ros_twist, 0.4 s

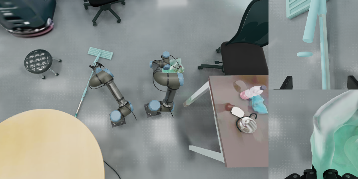R 467 -515 224, -3 -12 -99, -29 -95 12, 9. L 787 368 85, 63 26 -73, -41 -69 -60, 87. Camera -284 89 1960, 31 -9 -95, -27 -96 0

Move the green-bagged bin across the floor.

right_twist: {linear: {x: 0.001, y: 0.000, z: -0.029}, angular: {x: 0.00, y: 0.00, z: 0.00}}
right_gripper: {position: 0.050}
left_twist: {linear: {x: 0.000, y: 0.000, z: 0.000}, angular: {x: 0.00, y: 0.00, z: 0.00}}
left_gripper: {position: 0.087}
